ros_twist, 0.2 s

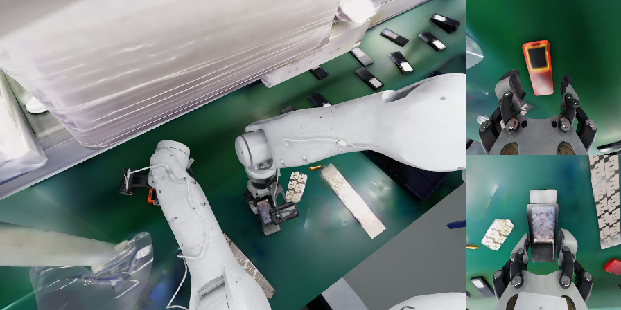R 367 -50 66, -37 6 -93, 18 98 -1, 56. L 562 187 43, 17 22 -96, 79 -61 0, 73. Camera 280 119 768, 36 -23 -91, -52 -86 1

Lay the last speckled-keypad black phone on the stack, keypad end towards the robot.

right_twist: {linear: {x: -0.054, y: 0.011, z: -0.021}, angular: {x: 0.00, y: 0.00, z: 0.00}}
right_gripper: {position: 0.015}
left_twist: {linear: {x: 0.000, y: 0.000, z: 0.000}, angular: {x: 0.00, y: 0.00, z: 0.00}}
left_gripper: {position: 0.073}
